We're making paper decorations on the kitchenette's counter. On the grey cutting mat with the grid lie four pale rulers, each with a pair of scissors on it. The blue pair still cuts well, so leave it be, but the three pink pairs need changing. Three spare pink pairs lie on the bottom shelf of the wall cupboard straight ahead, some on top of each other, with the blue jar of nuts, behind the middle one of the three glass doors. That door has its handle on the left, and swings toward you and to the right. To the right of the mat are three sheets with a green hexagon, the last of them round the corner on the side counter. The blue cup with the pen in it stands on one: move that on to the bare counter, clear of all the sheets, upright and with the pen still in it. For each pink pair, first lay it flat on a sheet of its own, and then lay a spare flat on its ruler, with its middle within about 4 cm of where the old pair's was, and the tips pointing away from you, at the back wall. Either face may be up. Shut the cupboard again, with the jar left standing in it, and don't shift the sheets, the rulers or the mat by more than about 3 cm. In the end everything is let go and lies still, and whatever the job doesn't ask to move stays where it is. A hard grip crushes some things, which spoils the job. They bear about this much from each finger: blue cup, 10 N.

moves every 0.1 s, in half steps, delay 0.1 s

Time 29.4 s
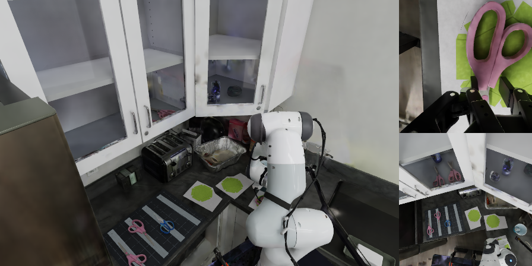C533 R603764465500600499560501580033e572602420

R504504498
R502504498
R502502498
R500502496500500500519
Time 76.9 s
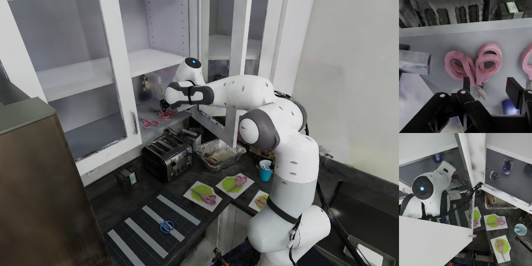C533 R460633514461581543426500433050e554579389

hold
R502498496
R502498496
R504498496
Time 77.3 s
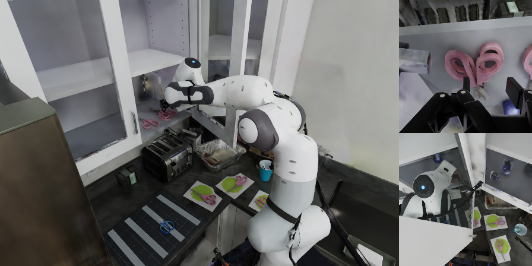C533 R460633514461581543426500433050e554580390

R504498496
R504500498
R504500498
R504500498
R504500496
R504500496
R502500496
R502500496
R488504517
R475510536500498500500
R451520568500498500505
R427530594500496502505
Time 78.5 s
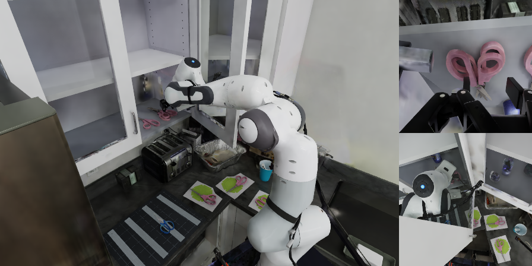C533 R459633516462582543426501433052e553582393

R423544593
R428556584
R446554563
R459542546
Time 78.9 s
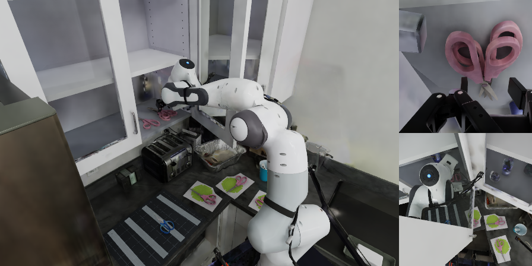C533 R452640526460582542427500432056e549588402

R471522531
R476510522
R481510514
R483510512
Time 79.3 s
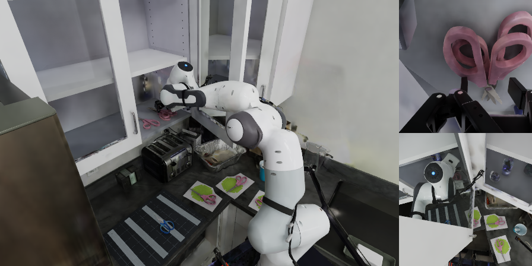C533 R450641528460581542427499431056e547591406

R485510513
R485512513
R485510511502500500460
R489510509502500500460
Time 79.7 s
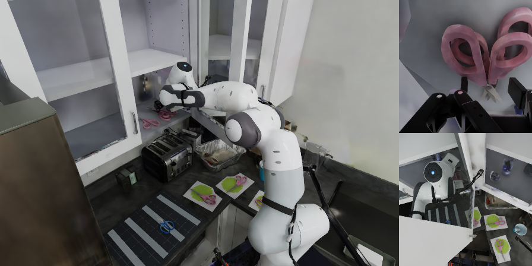C533 R449642529460581542427500432053e546592406

R493508505500500500460
R496508502500500500460
R498508498500500500466
R502508496498500500474
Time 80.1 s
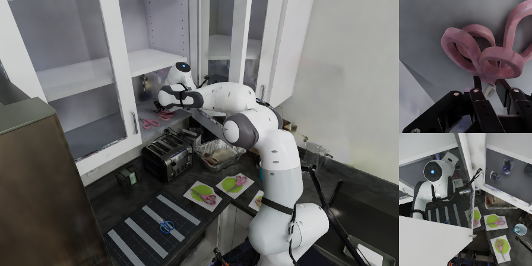C533 R448641530459580543427500431017e545593407

R511498489498500500483
R522488480496500498492
R534480463
R545470444
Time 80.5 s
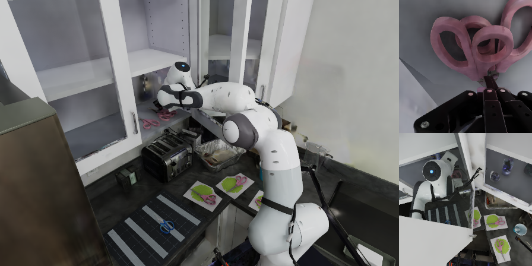C533 R447640530459580543427500431000e545592406

R548470438
R548470434
R541478444
R532484455
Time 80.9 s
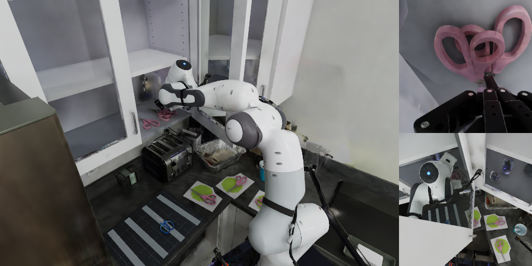C533 R450638526461581543427501432000e547589403

R525490464
R521492470
R521492474
R518488476
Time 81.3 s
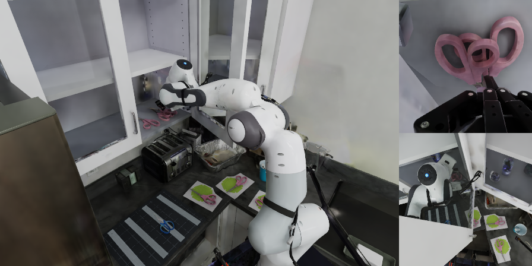C533 R452638524461582543427501432000e548587400

R516488477
R510496481
R505506486
R501510494
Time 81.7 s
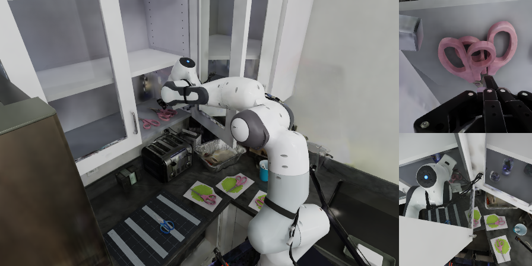C533 R454635521460581542427500432000e550585398

R498510502
R495506506
R495500508
R495498508
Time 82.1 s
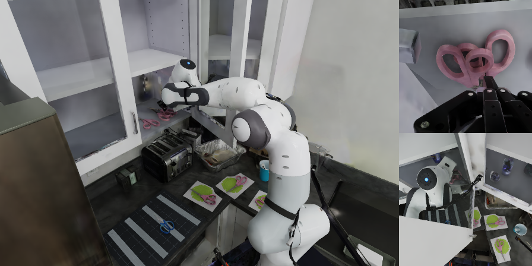C533 R454637520460581542427500431000e551584397

R495498508
R495498508
R495498506
R495498506
R495498506
R495498506
R495500506
R496500504
R496502502
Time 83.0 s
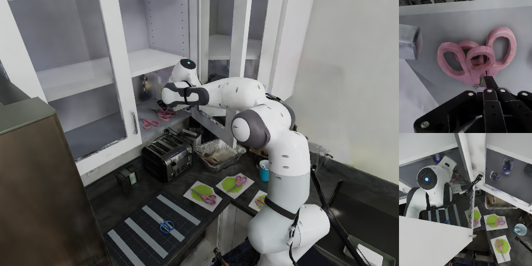C533 R454636521460581543427500432000e550585398

hold
hold
hold
hold
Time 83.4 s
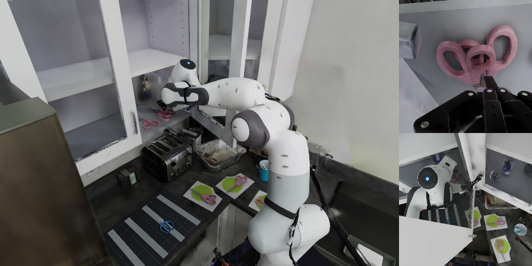C533 R454636521460581542427500431000e550585398

hold
R502500498500500500540
R502500498500500500540
R502500498500500500540
R502500498500500500540
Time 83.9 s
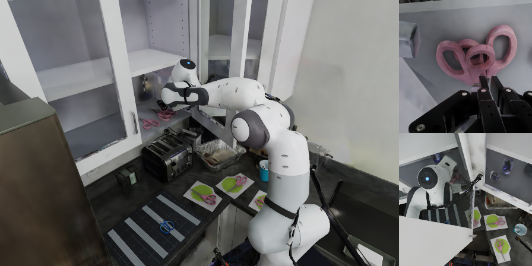C533 R453636521460581542427500431020e550585398

R495500516502496498536
R487500533504490496528
R477508552507486495519
R470520565507484493511
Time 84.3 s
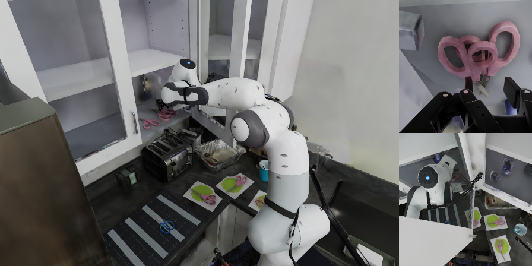C533 R453636524459580543430502429054e549587401

R468532559505488492500
R471540552503492494500
R481536536503498494500
R487526527
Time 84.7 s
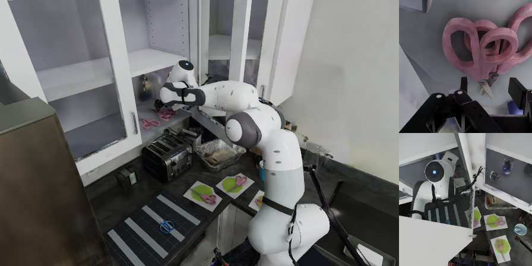C533 R448641530457580541434503425056e547592407

R496512518
R501502514
R505498511
R507498509
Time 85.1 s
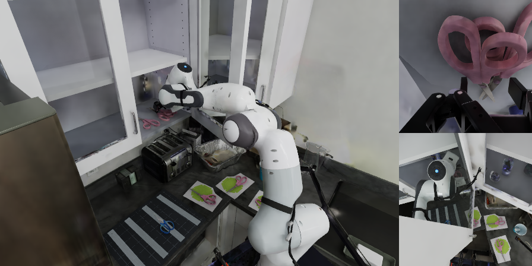C533 R447642531457580541434503425056e545595409

R507500509
R507502509
R505504507500502496460
R504504504498502498460
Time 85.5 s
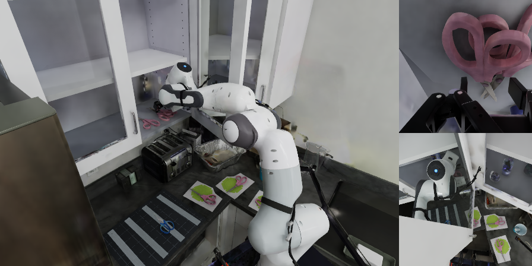C533 R447642532458581542435505425053e545595409

R502502502498502500460
R502500502500502500460
R500500500500502500465
R498502498500500500474
